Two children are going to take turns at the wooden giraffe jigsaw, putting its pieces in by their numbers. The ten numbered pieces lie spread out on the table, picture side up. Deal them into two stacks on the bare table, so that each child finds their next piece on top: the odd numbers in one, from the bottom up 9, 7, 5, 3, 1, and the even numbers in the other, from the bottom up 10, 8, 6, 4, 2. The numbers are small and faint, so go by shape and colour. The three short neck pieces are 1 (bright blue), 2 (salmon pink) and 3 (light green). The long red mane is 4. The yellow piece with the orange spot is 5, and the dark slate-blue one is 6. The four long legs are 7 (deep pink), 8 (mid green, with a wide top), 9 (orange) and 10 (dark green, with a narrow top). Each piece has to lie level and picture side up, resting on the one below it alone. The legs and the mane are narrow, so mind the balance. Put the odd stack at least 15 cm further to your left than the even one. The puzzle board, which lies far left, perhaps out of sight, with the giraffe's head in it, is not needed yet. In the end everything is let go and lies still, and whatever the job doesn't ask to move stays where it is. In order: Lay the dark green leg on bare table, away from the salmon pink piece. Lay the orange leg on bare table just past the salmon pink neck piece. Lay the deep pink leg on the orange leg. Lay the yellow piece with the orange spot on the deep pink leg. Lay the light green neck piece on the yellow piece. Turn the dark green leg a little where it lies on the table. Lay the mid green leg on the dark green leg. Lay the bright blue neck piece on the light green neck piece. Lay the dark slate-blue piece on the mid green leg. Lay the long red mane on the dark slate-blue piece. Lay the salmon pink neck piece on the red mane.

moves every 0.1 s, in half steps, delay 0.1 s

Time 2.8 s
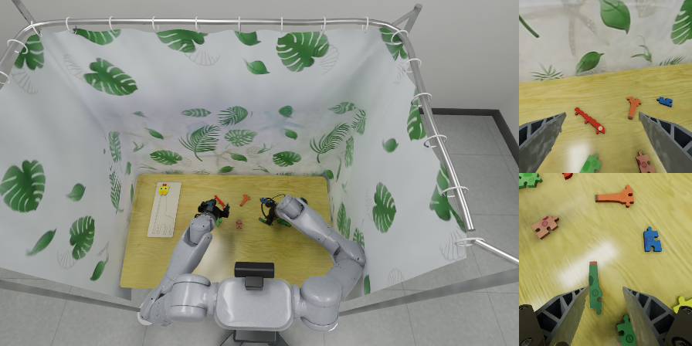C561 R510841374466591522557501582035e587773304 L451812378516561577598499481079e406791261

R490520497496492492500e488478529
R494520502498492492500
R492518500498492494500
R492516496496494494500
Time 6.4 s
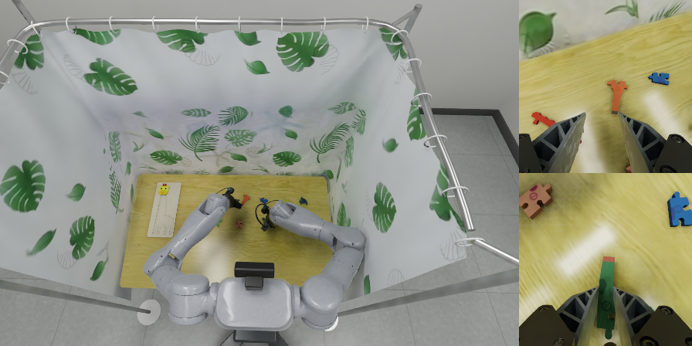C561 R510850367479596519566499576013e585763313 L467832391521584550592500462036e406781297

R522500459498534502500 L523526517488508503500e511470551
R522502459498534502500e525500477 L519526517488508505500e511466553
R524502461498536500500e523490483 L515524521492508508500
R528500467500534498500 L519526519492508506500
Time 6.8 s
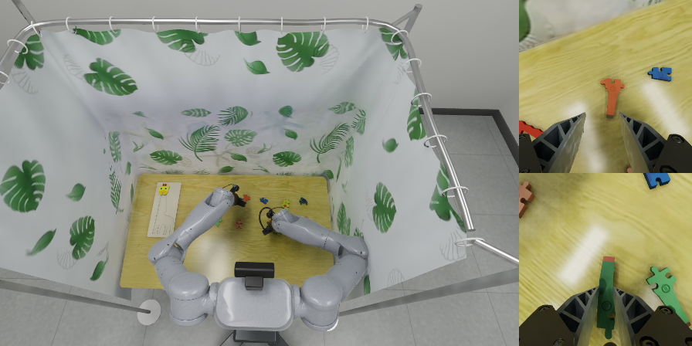C561 R515849360484596524584500555013e591766306 L471838395521588542590499457036e410777306

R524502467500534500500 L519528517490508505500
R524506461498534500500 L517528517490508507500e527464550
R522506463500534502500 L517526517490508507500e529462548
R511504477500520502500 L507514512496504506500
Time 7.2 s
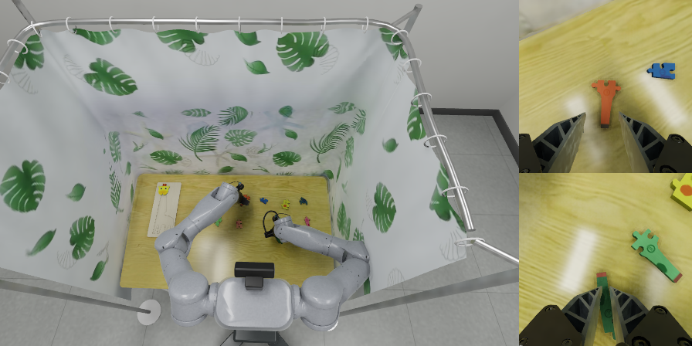C561 R521849354492596528595499531008e594767302 L475844397520592533588499452036e415772314

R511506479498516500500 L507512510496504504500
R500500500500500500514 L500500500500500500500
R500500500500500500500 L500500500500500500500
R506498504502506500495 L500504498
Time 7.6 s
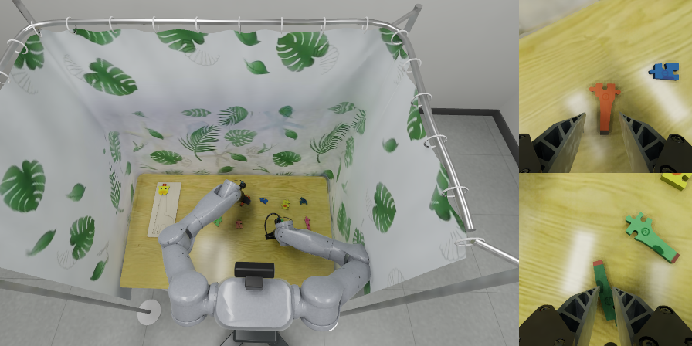C561 R522850352493596528597500524016e595768299 L476846398519593531587499450036e418770318

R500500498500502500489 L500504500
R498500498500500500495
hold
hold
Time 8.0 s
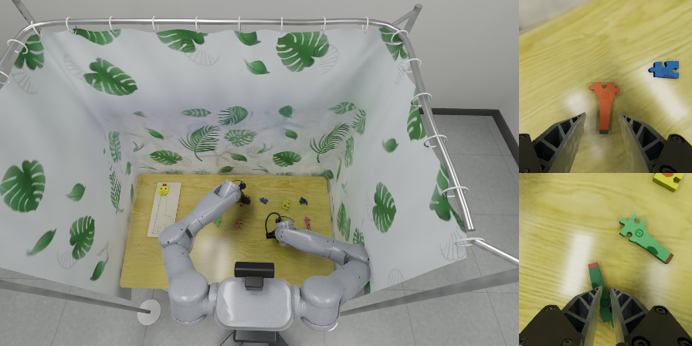C561 R523850352494596529598499522008e595768299 L476846398519593531587499450036e418770318

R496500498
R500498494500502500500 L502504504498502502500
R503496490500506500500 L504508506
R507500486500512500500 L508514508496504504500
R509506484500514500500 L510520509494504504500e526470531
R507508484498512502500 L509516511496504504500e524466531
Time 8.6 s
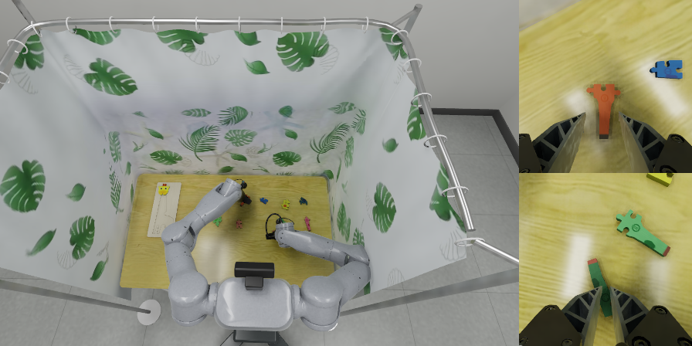C561 R524850350496595529599499516008e595768298 L478849399518594528586498448036e421769320

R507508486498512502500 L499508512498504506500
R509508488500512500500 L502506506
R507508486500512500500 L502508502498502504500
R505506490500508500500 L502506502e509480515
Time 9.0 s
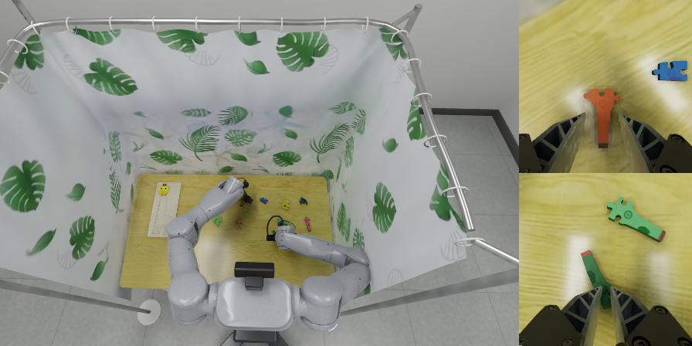C561 R525851348498596529600500507008e596769297 L478851401516595525585500447036e425764324

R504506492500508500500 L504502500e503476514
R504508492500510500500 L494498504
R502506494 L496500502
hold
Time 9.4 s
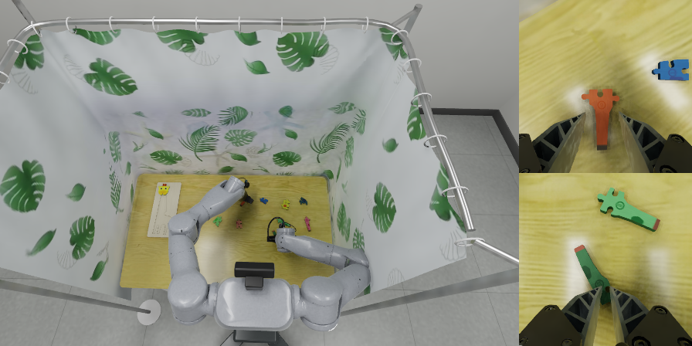C561 R526853346499596529600500501008e596770296 L479851401516596524584500446036e426762326

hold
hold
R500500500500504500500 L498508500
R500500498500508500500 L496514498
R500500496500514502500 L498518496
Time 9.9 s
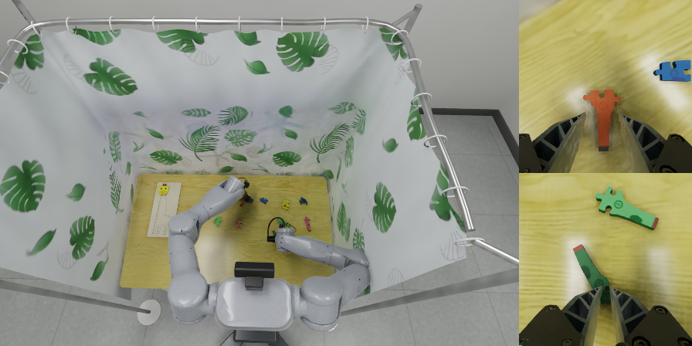C561 R526853346500596530600500498008e595771296 L478852401515596525584500446035e426762326

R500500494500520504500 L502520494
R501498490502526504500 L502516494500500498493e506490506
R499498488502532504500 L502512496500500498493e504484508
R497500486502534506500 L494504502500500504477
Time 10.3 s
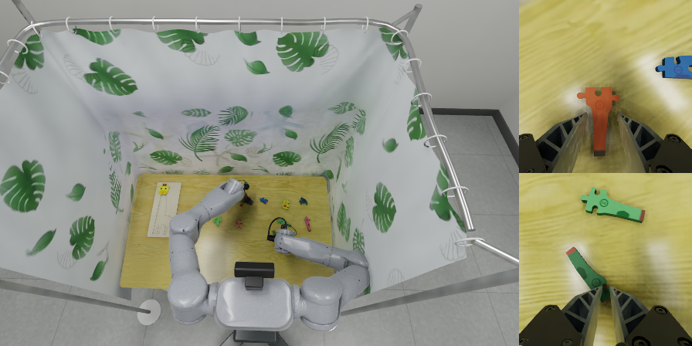C561 R527852345503595530598503481008e595772295 L479855400517595525585499447031e427761327

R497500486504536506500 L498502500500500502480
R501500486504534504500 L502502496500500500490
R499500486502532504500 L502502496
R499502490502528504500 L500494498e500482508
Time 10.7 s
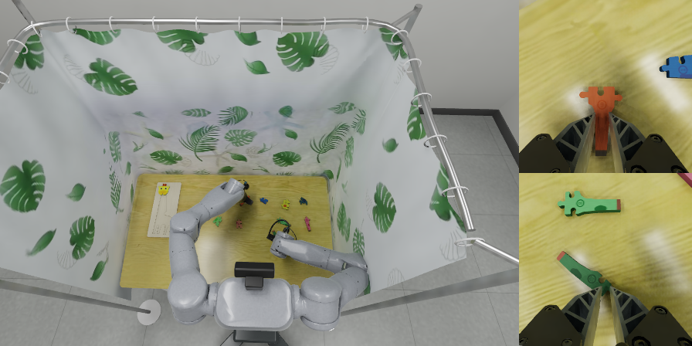C561 R527852343508594532590507457008e593775293 L478855401516595525585500447014e427760327

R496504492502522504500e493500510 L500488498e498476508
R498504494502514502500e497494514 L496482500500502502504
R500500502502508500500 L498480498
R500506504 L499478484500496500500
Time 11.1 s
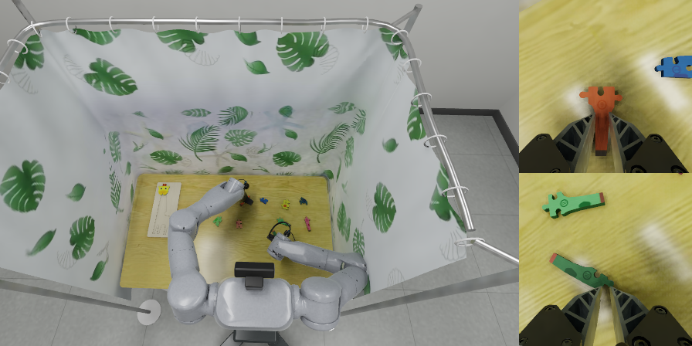C561 R527853342510594532583509444008e592776294 L478853400516596524585499447014e426757328

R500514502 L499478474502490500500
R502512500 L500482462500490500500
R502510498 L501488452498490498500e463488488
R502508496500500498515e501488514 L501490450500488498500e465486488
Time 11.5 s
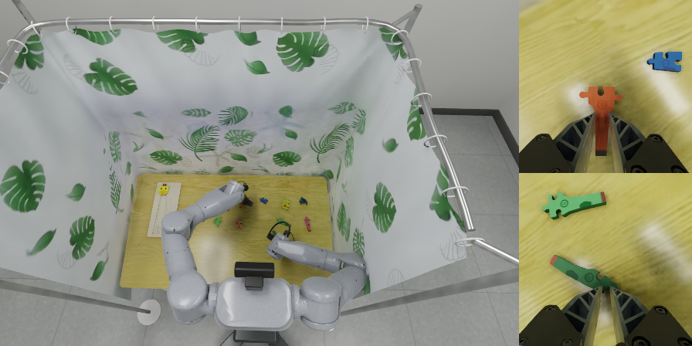C561 R526854342510594532582510444008e591776294 L478849394514596526588500453014e420757326

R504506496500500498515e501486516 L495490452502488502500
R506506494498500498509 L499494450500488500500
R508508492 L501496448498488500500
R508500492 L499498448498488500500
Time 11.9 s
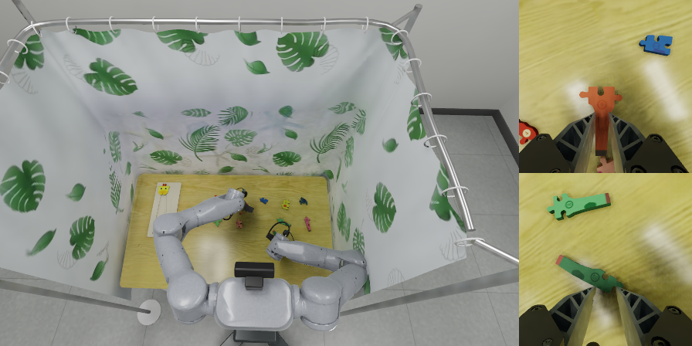C561 R526854343510594534582511444021e591775296 L477848384511596527592500462014e413756323

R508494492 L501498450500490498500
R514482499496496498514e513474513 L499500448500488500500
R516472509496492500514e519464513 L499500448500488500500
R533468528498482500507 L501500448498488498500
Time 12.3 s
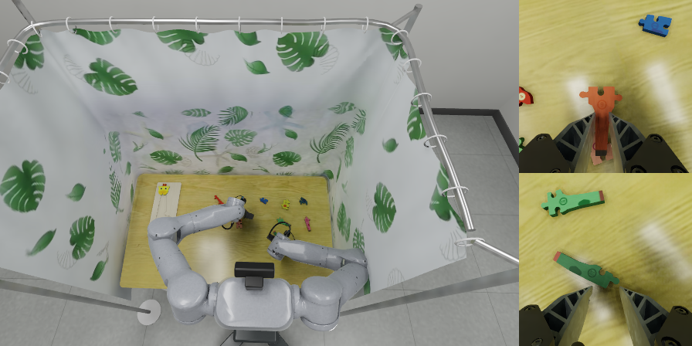C561 R527852342510595531583509446031e593772297 L477847375508595529596501471014e409757319

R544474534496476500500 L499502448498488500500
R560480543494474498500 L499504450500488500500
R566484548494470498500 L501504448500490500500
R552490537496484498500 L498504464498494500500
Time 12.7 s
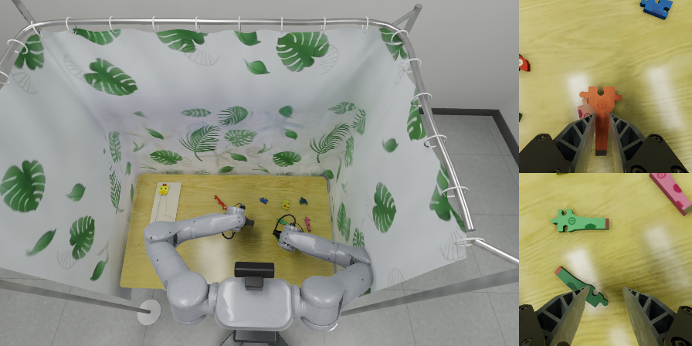C561 R534848347503596527593507464035e600764296 L477847365506595530598500480014e406758316

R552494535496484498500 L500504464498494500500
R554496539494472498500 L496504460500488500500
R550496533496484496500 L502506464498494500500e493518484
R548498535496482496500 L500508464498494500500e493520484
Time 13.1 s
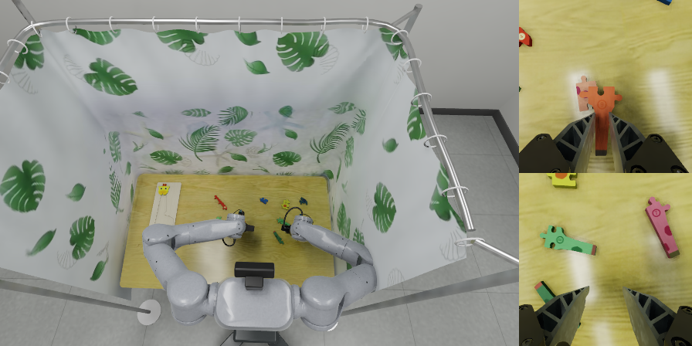C561 R544847354500597523598505480035e603758294 L477848358504595530599500486014e404760314

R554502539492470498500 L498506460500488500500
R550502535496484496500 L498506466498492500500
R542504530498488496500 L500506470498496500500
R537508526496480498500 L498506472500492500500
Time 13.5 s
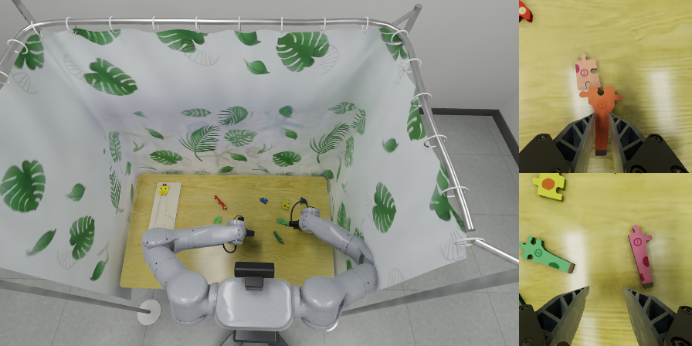C561 R552848360498598519600503496035e604755295 L476849352503596529600500492014e403763312

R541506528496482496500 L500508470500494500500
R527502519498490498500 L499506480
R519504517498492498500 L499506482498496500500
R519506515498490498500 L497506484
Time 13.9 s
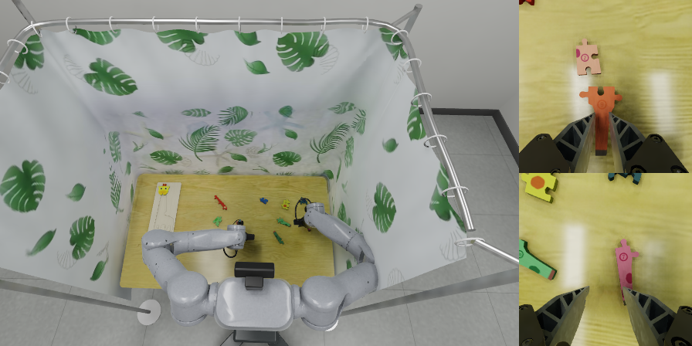C561 R558849364497599516600502508035e604755296 L476851347502595530600500495014e403764310

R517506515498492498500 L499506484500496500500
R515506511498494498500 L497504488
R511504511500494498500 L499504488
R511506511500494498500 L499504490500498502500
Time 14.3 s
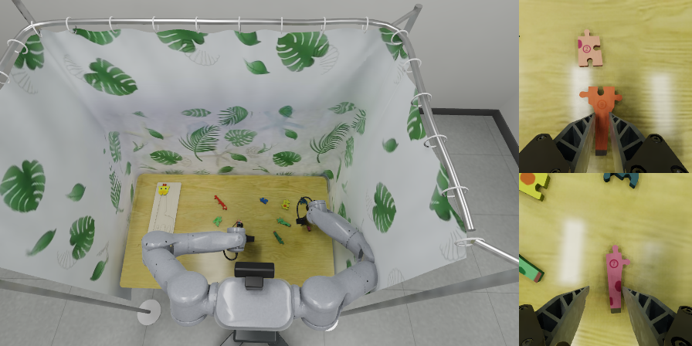C561 R561851366497599514599501515035e603754297 L476852345501595530600499498014e402765310

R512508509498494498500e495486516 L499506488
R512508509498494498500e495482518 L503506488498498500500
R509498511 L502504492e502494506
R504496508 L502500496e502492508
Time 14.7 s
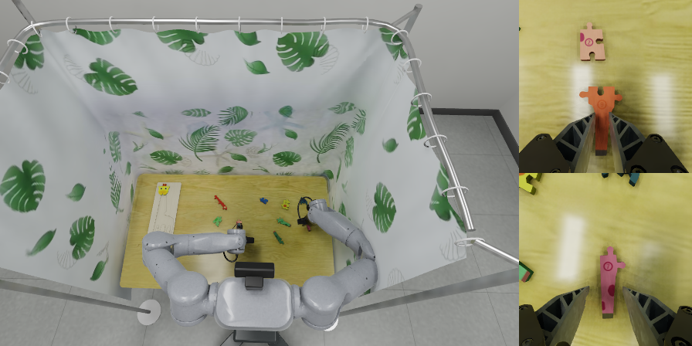C561 R563852367498599513598500519035e603753299 L476853343500596529600500500014e403766309

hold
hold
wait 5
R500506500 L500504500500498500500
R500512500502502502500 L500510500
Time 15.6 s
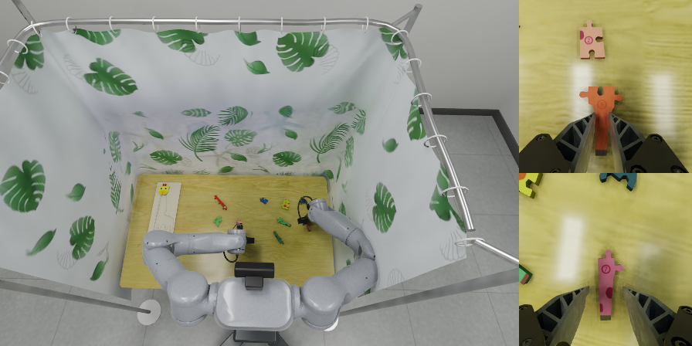C561 R564852368498599513598499519035e602753300 L476853343500596529600500500014e403765310

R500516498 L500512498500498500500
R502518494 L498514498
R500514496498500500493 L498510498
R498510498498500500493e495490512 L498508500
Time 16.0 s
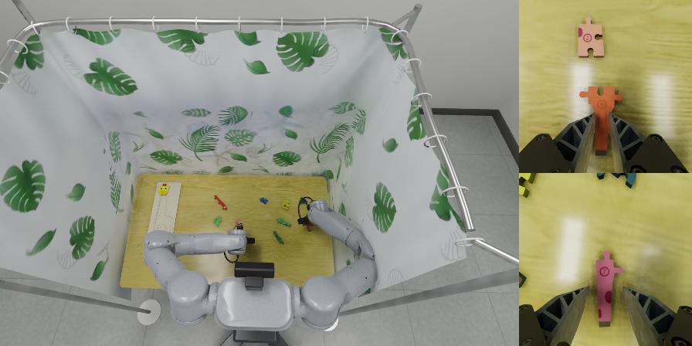C561 R564855368497599514598500518034e602753300 L476854343500596529600500501014e403766310

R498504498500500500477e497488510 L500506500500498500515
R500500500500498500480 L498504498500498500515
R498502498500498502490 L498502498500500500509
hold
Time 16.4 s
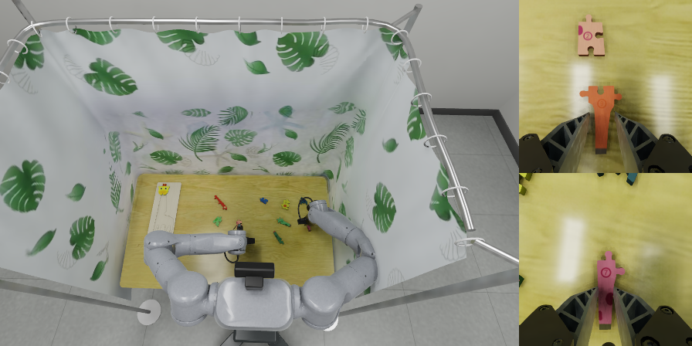C561 R564855368497599514598500519014e602752301 L476855343500596529600500502027e404766310

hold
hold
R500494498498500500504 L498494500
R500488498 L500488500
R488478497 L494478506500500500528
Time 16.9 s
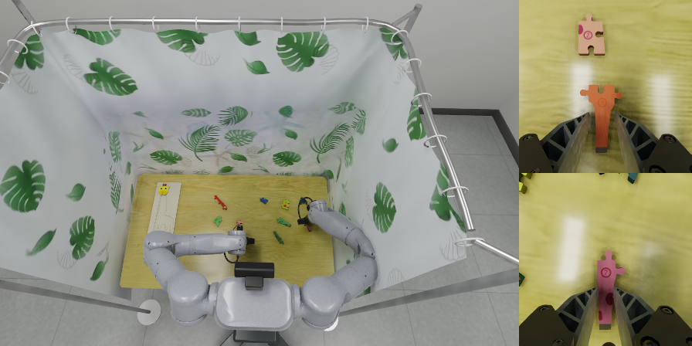C561 R564855367497599513598500519014e602752301 L476855343500596529600499502027e403765310

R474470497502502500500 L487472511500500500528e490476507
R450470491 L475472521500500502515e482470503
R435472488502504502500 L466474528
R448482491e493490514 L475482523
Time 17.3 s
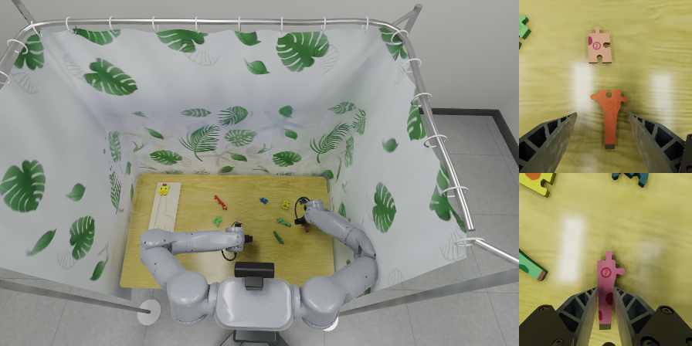C561 R558850365498599513599500516014e602751301 L473850345500596528600500501055e401762310

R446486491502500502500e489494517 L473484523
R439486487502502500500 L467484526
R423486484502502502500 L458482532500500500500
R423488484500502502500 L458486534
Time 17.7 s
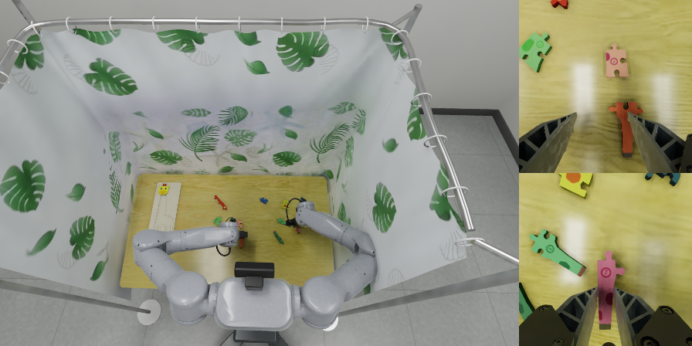C561 R547848362498599514599500513014e600751304 L467847349500596528600500500055e397758308

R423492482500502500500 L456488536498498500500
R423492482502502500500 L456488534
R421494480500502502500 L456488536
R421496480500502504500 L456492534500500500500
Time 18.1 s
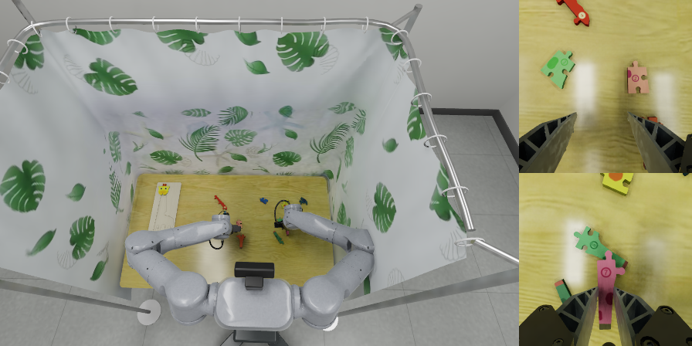C561 R533846359500599514600499509014e594753309 L459845355500596526600500500055e393754306

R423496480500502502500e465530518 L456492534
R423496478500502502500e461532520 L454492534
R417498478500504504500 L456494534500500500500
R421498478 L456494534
